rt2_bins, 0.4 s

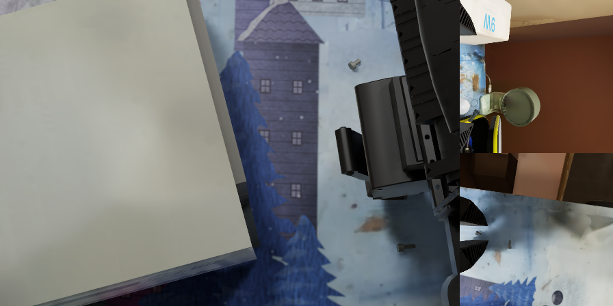R 283 -106 15, 0 0 -100, -9 100 0, 17. L 471 223 213, 95 -16 -28, -17 -99 0, 94. Camera 152 -18 854, 18 3 -98, -8 -100 -4

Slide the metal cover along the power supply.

0 130 129 159 162 131 133 188 128 128 128 128 128 128 0
